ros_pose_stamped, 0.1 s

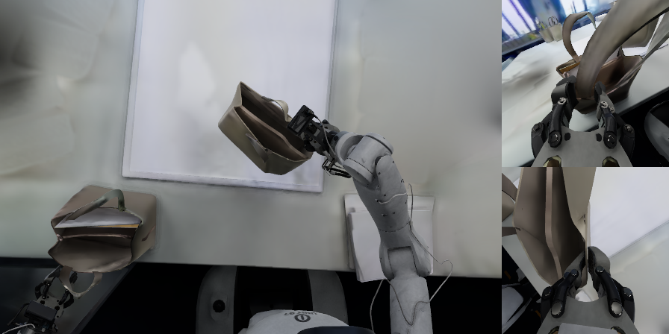R 571 -36 283, 38 50 -78, 79 -61 0, 3. L 205 584 252, 90 -42 -9, -43 -87 -24, 31. Camera 394 149 1598, 6 -4 -100, -1 -100 4
right_pose: {position: {x: 0.5711, y: -0.0359, z: 0.2832}, orientation: {x: -0.845, y: -0.417, z: -0.299, w: 0.150}}
right_gripper: {position: 0.0029}
left_pose: {position: {x: 0.2046, y: 0.5842, z: 0.2517}, orientation: {x: 0.696, y: -0.245, z: 0.672, w: 0.063}}
left_gripper: {position: 0.0305}

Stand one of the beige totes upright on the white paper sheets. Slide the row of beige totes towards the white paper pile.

right_pose: {position: {x: 0.5737, y: -0.0360, z: 0.2833}, orientation: {x: -0.855, y: -0.400, z: -0.289, w: 0.161}}
right_gripper: {position: 0.0000}
left_pose: {position: {x: 0.2045, y: 0.5841, z: 0.2517}, orientation: {x: 0.696, y: -0.245, z: 0.672, w: 0.063}}
left_gripper: {position: 0.0000}
